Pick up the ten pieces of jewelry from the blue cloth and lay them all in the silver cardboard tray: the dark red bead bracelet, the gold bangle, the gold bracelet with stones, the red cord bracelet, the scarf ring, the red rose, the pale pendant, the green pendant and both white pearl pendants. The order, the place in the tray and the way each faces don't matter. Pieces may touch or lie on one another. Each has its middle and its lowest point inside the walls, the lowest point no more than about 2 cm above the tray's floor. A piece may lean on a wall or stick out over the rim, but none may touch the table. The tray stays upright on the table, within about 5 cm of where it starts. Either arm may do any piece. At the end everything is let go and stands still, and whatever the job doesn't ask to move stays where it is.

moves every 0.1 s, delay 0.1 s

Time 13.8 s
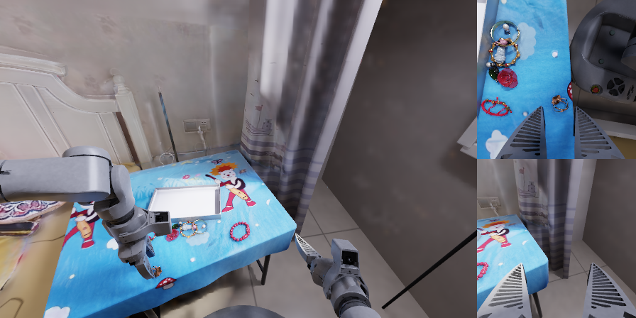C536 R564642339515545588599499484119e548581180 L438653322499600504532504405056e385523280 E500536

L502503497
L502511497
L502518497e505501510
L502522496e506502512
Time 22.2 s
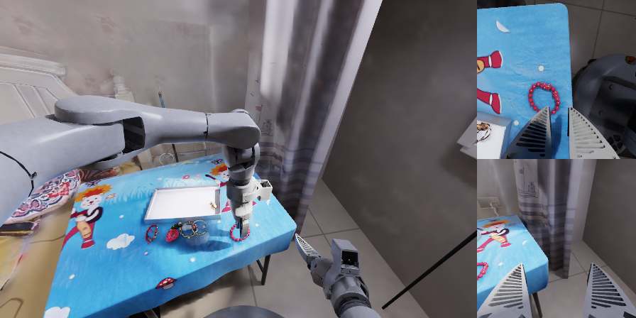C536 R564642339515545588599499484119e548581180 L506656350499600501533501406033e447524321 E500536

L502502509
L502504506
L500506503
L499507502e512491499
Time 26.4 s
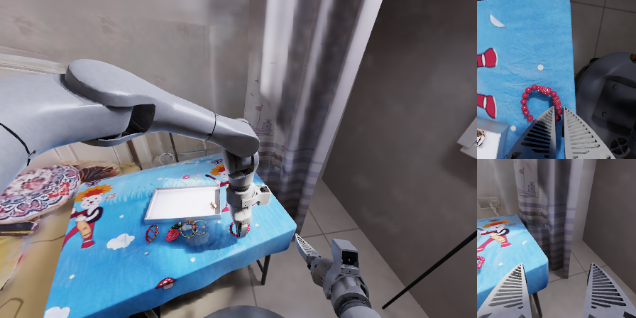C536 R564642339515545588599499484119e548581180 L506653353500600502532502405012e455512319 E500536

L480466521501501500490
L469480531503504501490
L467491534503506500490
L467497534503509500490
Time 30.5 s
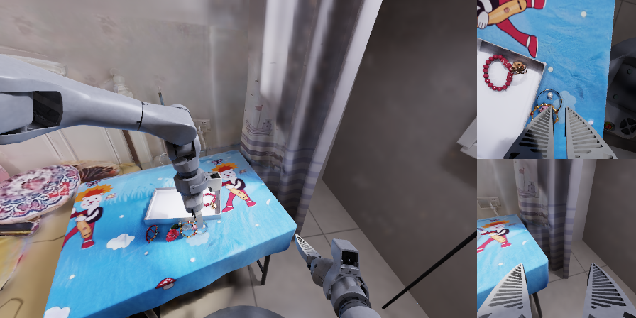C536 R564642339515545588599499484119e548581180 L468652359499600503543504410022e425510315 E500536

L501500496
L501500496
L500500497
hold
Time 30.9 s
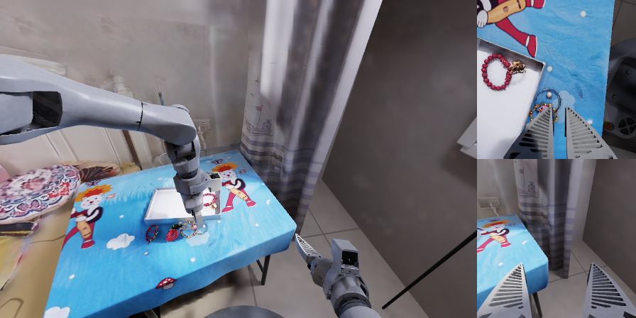C536 R564642339515545588599499484119e548581180 L469652358499600503543503410022e425510315 E500536

hold
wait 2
L503505501500500500496
L506509503
L506515502
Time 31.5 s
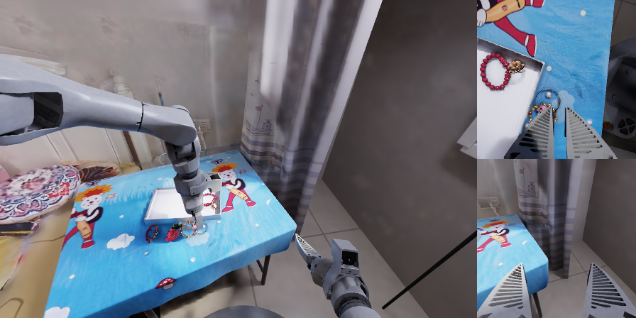C536 R564642339515545588599499484119e548581180 L469654359499600502544503410018e426511315 E500536

L504518501
L501518500
L499517501e508507504
L498515502e508506503
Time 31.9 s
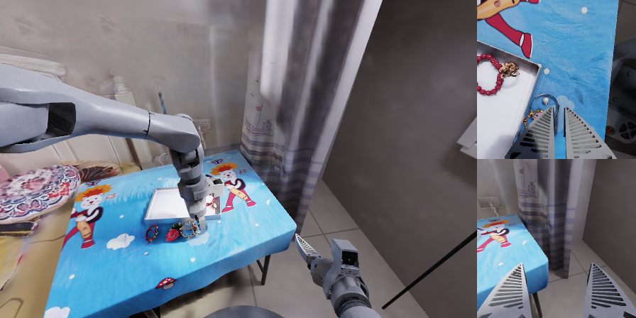C536 R564642339515545588599499484119e548581180 L470660358499600502544502410018e428515317 E500536

L502511502
L501512501
L500513500
L499510501
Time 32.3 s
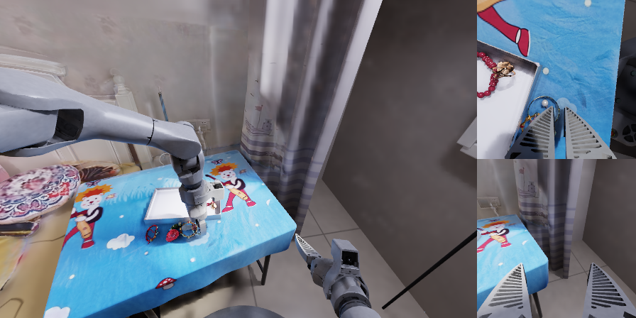C536 R564642339515545588599499484119e548581180 L471664358500600502544502410018e429517318 E500536

L498507502
L498504503
L498502502
L498502502
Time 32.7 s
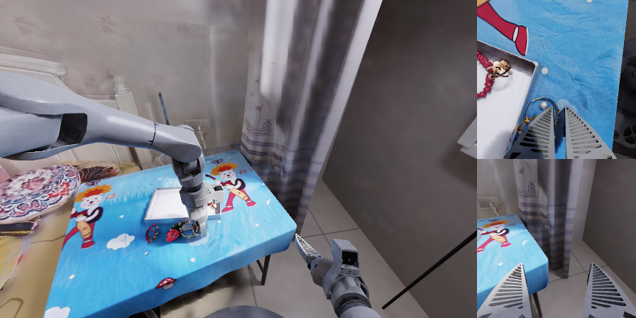C536 R564642339515545588599499484119e548581180 L471666358499600502544502410018e430518318 E500536

L498502502
L498501502
hold
hold
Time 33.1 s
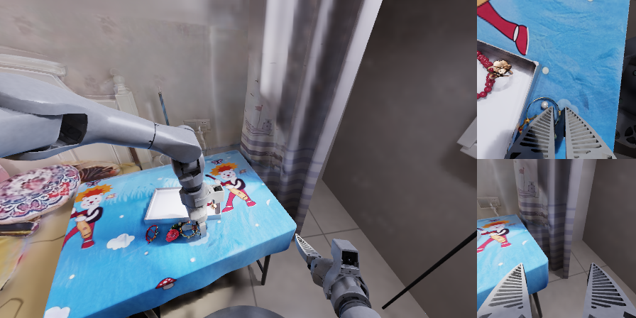C536 R564642339515545588599499484119e548581180 L470666359499600502544502410018e430519318 E500536

hold
hold
L500500500500500500482
L500500500500500500482
hold
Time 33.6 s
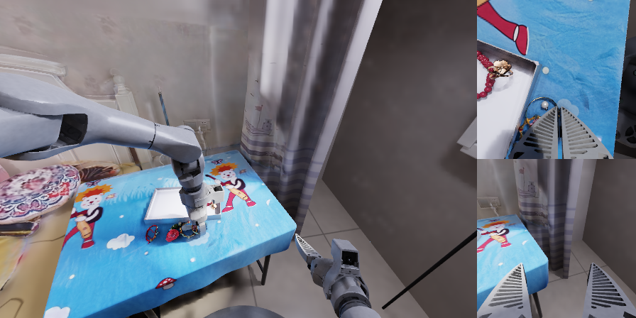C536 R564642339515545588599499484119e548581180 L470666359499600502544503410003e430519318 E500536

hold
hold
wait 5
L500490498
L501480495
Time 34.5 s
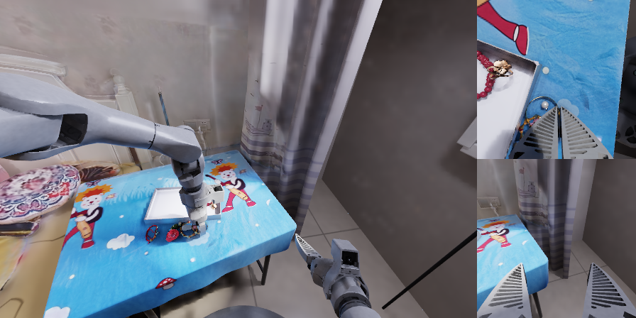C536 R564642339515545588599499484119e548581180 L470664358499600502543503410003e429516317 E500536

L498466499500497500498
L496456504500494500498
L485469530502487500498
L477486552503482499498
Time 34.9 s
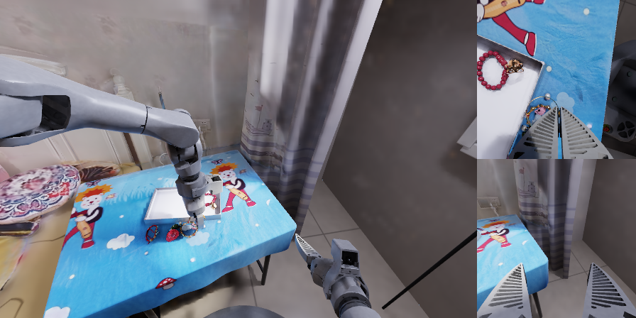C536 R564641339515545588599499484119e548581180 L466652366499600504554504416002e429513317 E500536

L473500559502478499498
L475506559502478499498
L484525541502482500498
L493541522502486500498
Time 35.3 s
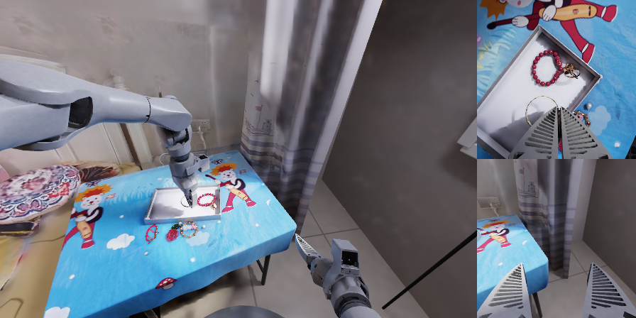C536 R564641339515545588599499484119e548581180 L456657387497600507575507434002e436519319 E500536

L501535504500493499498
L503521497
L504508498
L502503499
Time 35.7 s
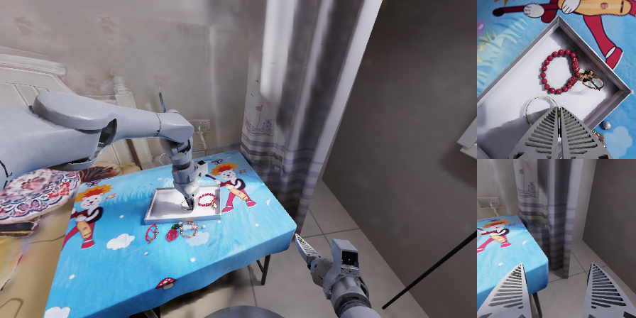C536 R564641339515545588599499484119e548581180 L456664388498600507577506437002e440526320 E500536

hold
hold
hold
L500500499500500500514
L500500500500500500512
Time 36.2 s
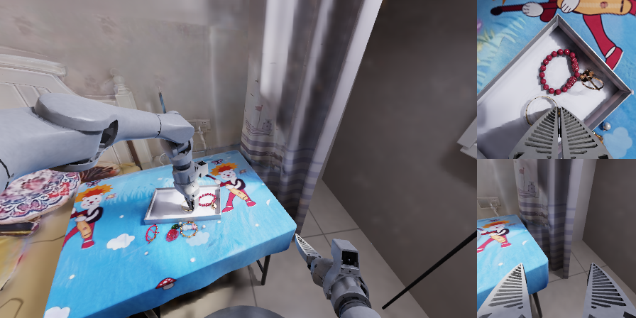C536 R564641339515545588599499484119e548581180 L457664387498600507577506437004e440525320 E500536

L500489500500501500510
L500479500500503501500
L497466486504515503500
L495459472507526506500
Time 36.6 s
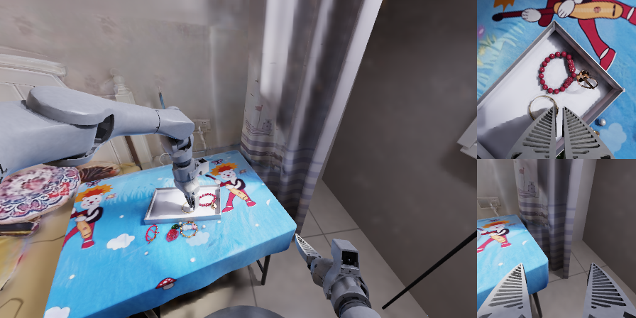C536 R564642339515545588599499484119e548581180 L457657384496600509569509428012e432518317 E500536

L494469457510536507500e436454472
L495481450511540507500e441466468
L498492455510538506500e454478472
L502494466509533504500e468484478
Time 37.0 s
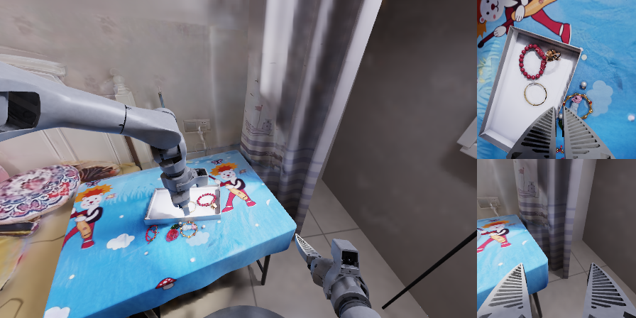C536 R564642339515545588599499484119e548581180 L454652367493597523529524407012e418508311 E500536

L504495484505517501500
L504495498502505500500
L501497503
L500498501
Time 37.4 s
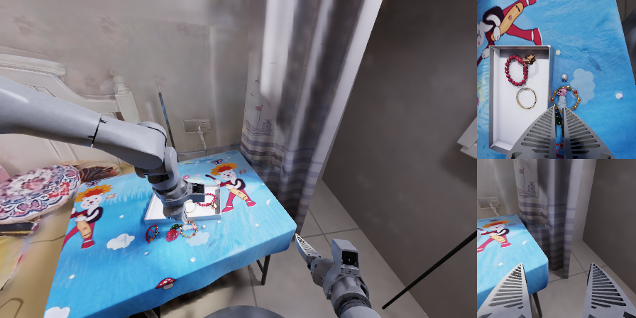C536 R564642339515545588599499484119e548581180 L455651363496596528514528405012e412505307 E500536

hold
hold
hold
hold
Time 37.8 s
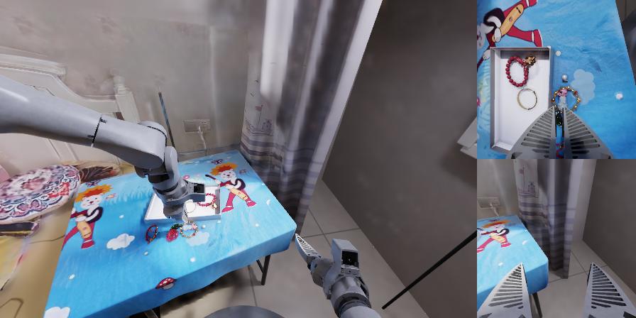C536 R564642339515545588599499484119e548581180 L455651363496596528514528405012e412505307 E500536

hold
L501505502500499500520
L503510504500499500520
L504516501499500500511
L503519497
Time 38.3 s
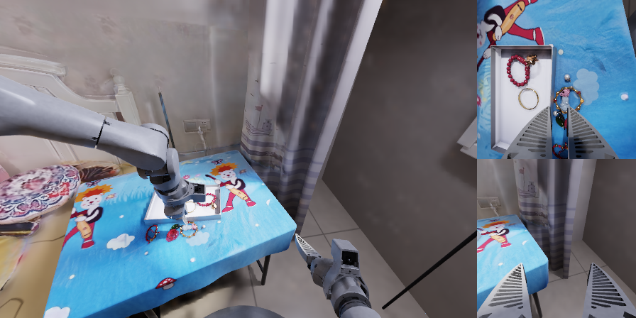C536 R564642339515545588599499484119e548581180 L455655364495596528514529405030e414508309 E500536

L503519498
L502519499
L502516499
L502513499
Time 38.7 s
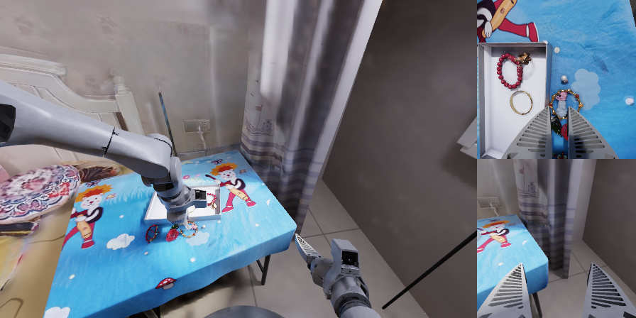C536 R564642339515545588599499484119e548581180 L455661364495596528514528405030e415511310 E500536

L502512499
L502512499
L502510499
L502507500e498508500
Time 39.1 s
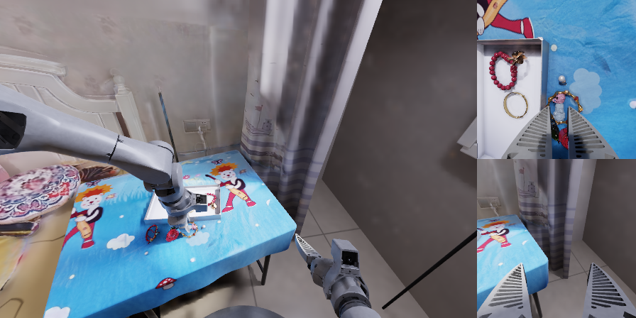C536 R564642339515545588599499484119e548581180 L455665364495596528514528405030e416514311 E500536

L502504500
L500502498
L500501498
L500501498
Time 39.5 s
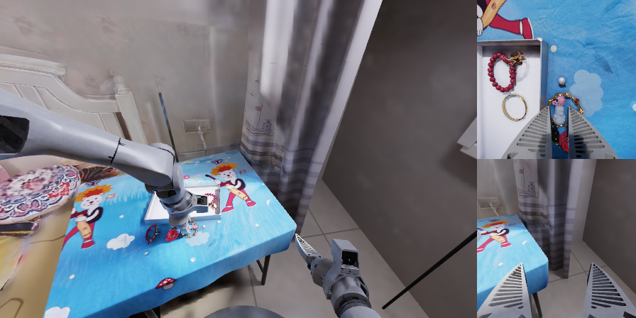C536 R564641339515545588599499484119e548581180 L456665365496596528514529405030e415516311 E500536

L500501498
L500501498
L500501498
L500501498
L500501498500500500469
L500501498500500500469
L500501499500500499482
L500500500499500500482
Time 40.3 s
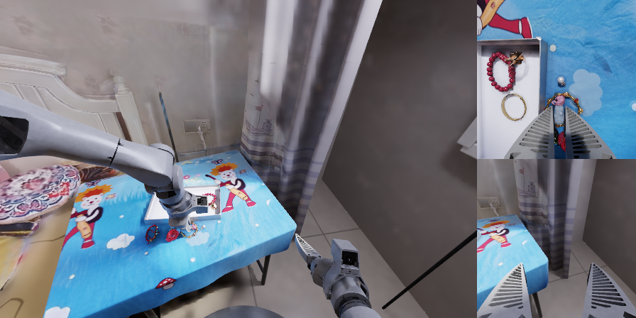C536 R564641339515545588599499484119e548581180 L455665364496596528514529405019e415516311 E500536

L501500500500500500482
hold
hold
hold
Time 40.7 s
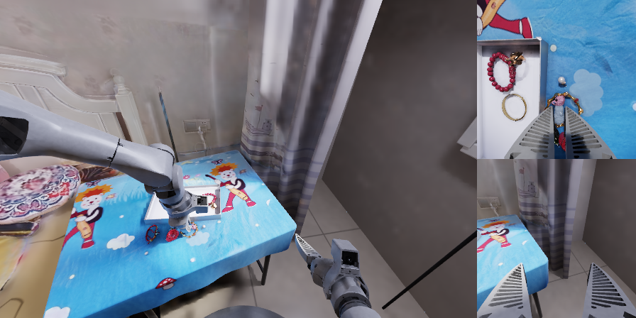C536 R564641339515545588599499484119e548581180 L455665364496596529514529405019e415515311 E500536

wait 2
L500490499
L500480499
L492466508500499500490
L485457515501498500490
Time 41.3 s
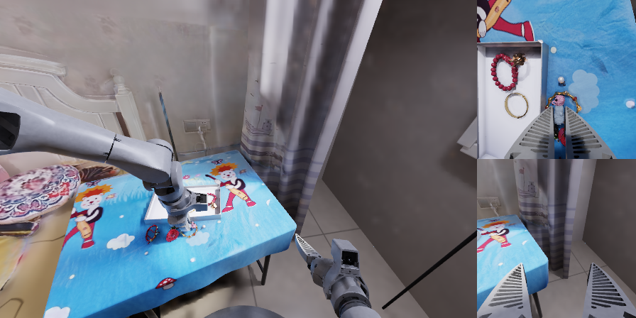C536 R564641339515545588599499484119e548581180 L455659363496596527515527405019e413512309 E500536

L468469534506492500490
L455485547509487500490
L448496550510482501490
L449498548511481501490e488522496
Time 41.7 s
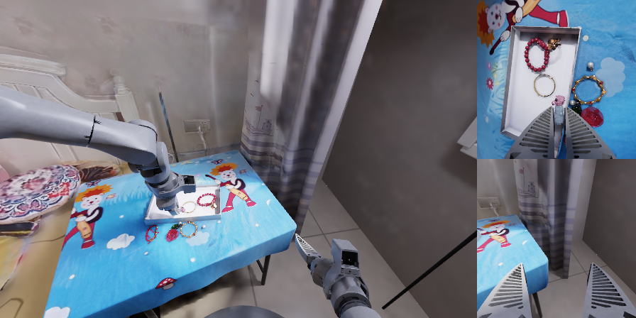C536 R564641339515545588599499484119e548581180 L440651380491593535530536412019e409510306 E500536

L448505543510481500490e490526498
L444512539508481500490
L462527527506486500490
L480541516504491501490
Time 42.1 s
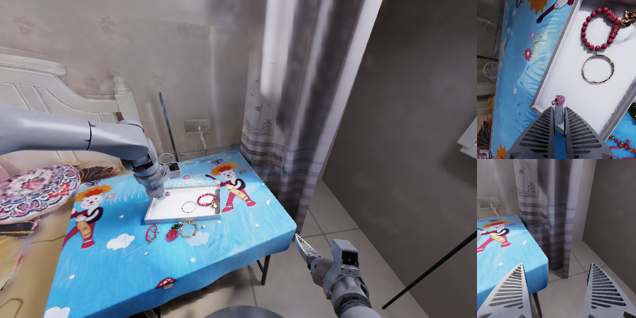C536 R564641339515545588599499484119e548581180 L421653398481588544550547427019e407518306 E500536

L494536503501496500490
L500521500e502518502
L502507501e499509499
L497504499
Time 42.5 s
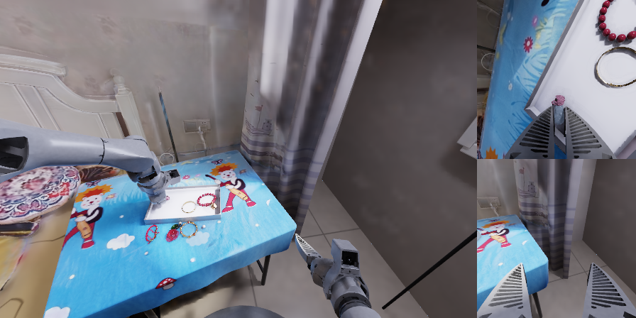C536 R564641339515545588599499484119e548581180 L420663399480588544553547430019e409525309 E500536

L497501501
L497499502
L498499502
L499499502
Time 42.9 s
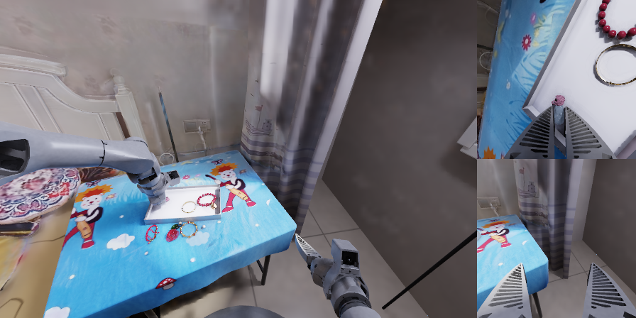C536 R564641339515545588599499484119e548581180 L420664398480588544553547430019e409526309 E500536

hold
hold
hold
L500499500500500500514
L499499500500500500512
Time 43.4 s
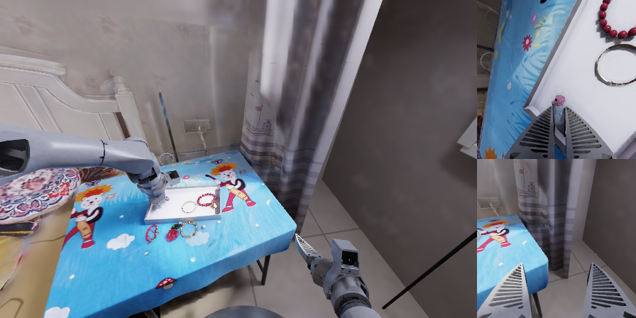C536 R564641339515545588599499484119e548581180 L420664399480588544553547430019e409526308 E500536

L499490500500500500511
L500481500
L511470494499502500500
L522464486498504500500
